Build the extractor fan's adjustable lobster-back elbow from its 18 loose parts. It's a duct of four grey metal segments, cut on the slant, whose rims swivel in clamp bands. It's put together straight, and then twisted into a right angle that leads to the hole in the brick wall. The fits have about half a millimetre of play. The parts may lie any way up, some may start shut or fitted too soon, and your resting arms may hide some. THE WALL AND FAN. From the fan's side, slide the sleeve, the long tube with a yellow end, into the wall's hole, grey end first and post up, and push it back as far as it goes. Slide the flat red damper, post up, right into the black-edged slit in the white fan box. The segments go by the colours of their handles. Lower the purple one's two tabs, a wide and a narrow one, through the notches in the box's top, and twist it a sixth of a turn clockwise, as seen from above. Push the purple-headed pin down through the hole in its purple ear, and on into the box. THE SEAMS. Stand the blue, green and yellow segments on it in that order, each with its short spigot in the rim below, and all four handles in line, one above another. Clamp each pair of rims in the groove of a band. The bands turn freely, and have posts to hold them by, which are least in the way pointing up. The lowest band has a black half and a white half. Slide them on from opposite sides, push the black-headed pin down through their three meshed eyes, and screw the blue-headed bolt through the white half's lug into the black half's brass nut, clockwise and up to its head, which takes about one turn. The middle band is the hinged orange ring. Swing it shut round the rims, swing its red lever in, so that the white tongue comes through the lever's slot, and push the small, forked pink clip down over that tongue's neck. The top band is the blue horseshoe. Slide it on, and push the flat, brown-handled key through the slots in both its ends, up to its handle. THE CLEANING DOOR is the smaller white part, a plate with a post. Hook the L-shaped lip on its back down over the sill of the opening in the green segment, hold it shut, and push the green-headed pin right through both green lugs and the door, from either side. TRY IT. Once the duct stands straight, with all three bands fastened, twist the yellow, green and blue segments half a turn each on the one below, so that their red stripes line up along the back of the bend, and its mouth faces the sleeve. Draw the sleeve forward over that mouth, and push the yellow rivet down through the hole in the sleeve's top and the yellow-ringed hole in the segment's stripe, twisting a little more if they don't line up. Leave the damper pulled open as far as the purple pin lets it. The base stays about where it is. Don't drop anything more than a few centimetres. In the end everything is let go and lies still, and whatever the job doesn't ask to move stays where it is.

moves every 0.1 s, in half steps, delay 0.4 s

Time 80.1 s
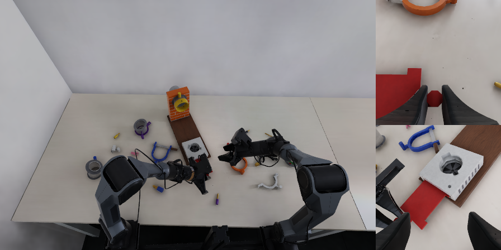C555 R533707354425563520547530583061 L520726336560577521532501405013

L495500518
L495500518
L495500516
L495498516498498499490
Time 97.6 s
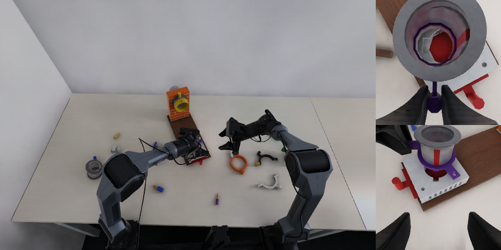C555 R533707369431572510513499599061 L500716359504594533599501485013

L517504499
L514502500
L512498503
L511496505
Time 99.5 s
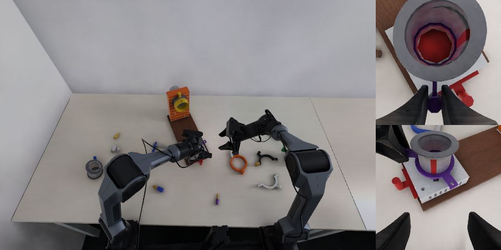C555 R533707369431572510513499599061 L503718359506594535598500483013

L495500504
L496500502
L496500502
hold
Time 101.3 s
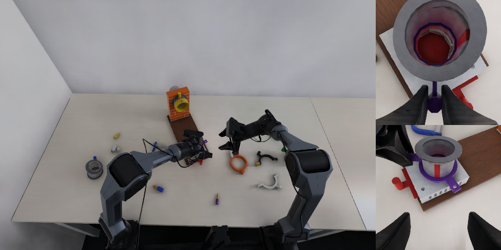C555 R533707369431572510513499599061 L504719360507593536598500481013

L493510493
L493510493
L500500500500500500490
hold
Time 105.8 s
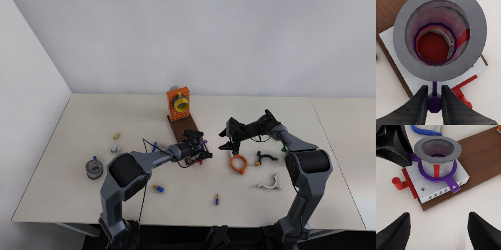C555 R533707369431572510513499599061 L504719360507593535598500482013

L495506497
L495506497
L495506497
L497504498
L495504497
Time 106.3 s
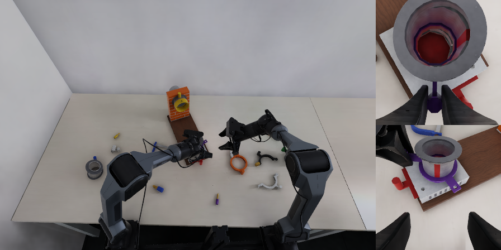C555 R533707369431572510513499599061 L504719360507593536598500482013

L500500500500500500490
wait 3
L497494498
L493488496
L495490497
L494490498
L497490501
L497490501
L497490501
L497490501
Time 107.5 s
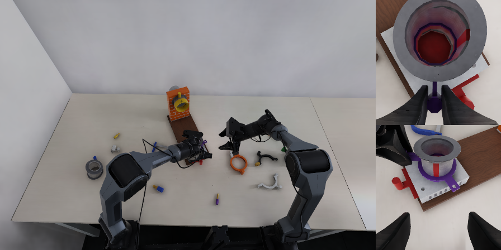C555 R533707369431572510513499599061 L503719359507593536598500482013

L497490501
L499492502
L503492502
L503494502
L503496502
L503496502
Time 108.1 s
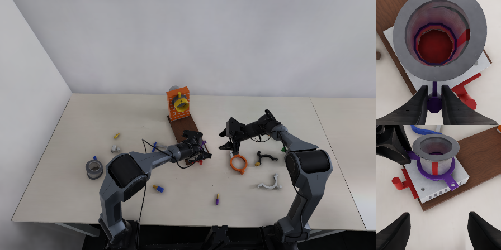C555 R533707369431572510513499599061 L503719359506593535598501482013

L503498502
L503498502
L503498502
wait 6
L499504502499498502490
L499506502
L499508502
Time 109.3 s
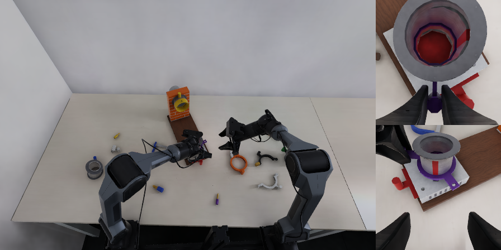C555 R533707369431572510513499599061 L503718359507593536598500482013

L497514501
L497514501
L498514499
L498512499
L498510499
L498510499
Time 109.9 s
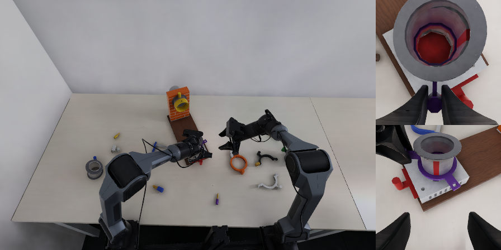C555 R533707369431572510513499599061 L503718359506593536598500482013

L498510499
L497510501
L497510501
L498506499
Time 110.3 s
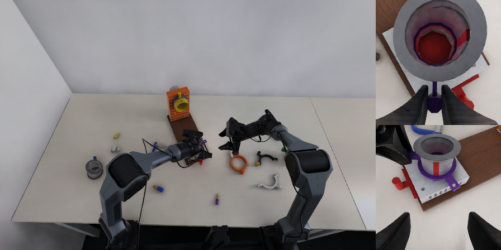C555 R533707369431572510513499599061 L503719359506593535599500483013

L500506500
L500506500
L498504499
L500500500
hold
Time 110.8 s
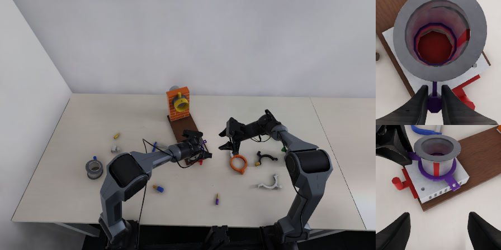C555 R533707369431572510513499599061 L503719359506593535599500483013

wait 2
L498496499
L498492496
L499492497
L498492499
L498492499
L497492498
L498492499
L498492499
L498494499
L498494499
L498494499
L500494500
L502496501
hold
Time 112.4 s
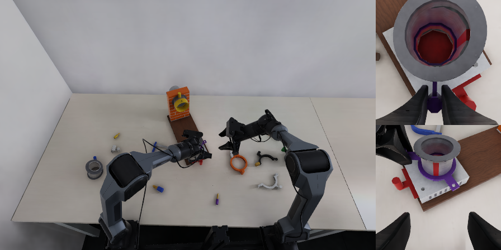C555 R533707369431572510513499599061 L503719359505593535598501482013

hold
L504502500
L507504500
L506506502
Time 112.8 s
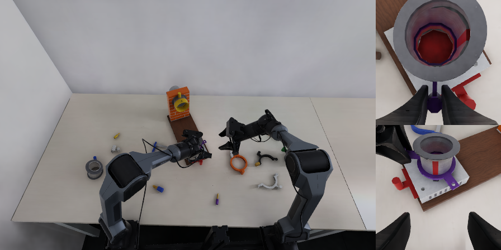C555 R533707369431572510513499599061 L503718359505593535598501483013

L503506502
L501506503
L499506502
L496506502
L497506501
L496508500
L494508498
L498508499
L504506500
L507506500
L509506501
L511504502
L512506503
L507506504
L501508503
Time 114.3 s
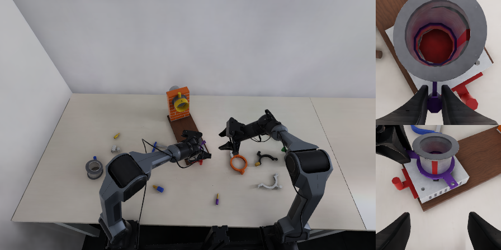C555 R533707369431572510513499599061 L502719359505594535599501483013

L501508503
L501508503
L502508501
L502508501
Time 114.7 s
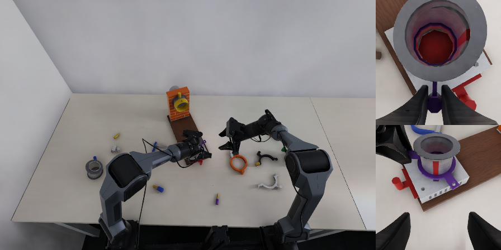C555 R533707369431572510513499599061 L503719359506593535599500483013

L502508501
L502508501
L502508501
L500508500
L498506499
L498504499
L498504499
L498504499
hold
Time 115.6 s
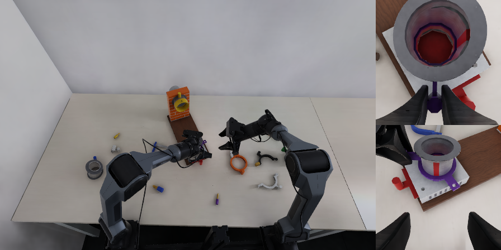C555 R533707369431572510513499599061 L503719359506593535598500483013

L500500500
L501496498
L501492498
L499490497
L499490497
L498490499
L498490499
L498490499
L499490497
L499490497
L500490500
L503492499
L503492499
L503494499
L504496500
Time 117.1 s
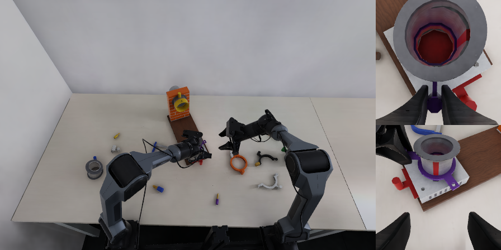C555 R533707369431572510513499599061 L503719359505593535599501483013

L504498500
hold
hold
hold
